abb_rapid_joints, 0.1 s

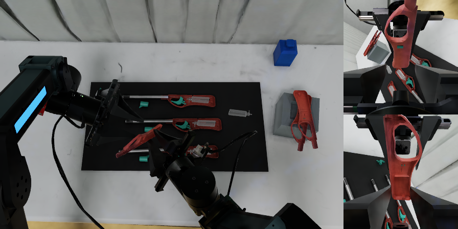R joints 42 114 35 65 4 134, 354 58 158, 76 60 -25, 57 -42 71, 30. L joints 1 133 97 -80 63 -11, 372 101 174, -18 -89 -41, -56 44 -71, 45. Camera 140 -6 853, 36 4 -93, 4 -100 -2
T_ROB_R: MoveAbsJ [42.5,113.9,34.7,65.0,4.1,133.8], vmax, fine, tool0;
T_ROB_R: g_MoveTo 29.5;
T_ROB_L: MoveAbsJ [0.7,133.3,97.4,-79.6,63.1,-11.1], vmax, fine, tool0;
T_ROB_L: g_MoveTo 45.1;

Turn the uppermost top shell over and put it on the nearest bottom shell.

T_ROB_R: MoveAbsJ [42.7,113.6,34.7,65.2,4.6,134.1], vmax, fine, tool0;
T_ROB_R: g_MoveTo 19.1;
T_ROB_L: MoveAbsJ [0.7,132.9,97.3,-80.0,63.1,-11.1], vmax, fine, tool0;
T_ROB_L: g_MoveTo 46.2;
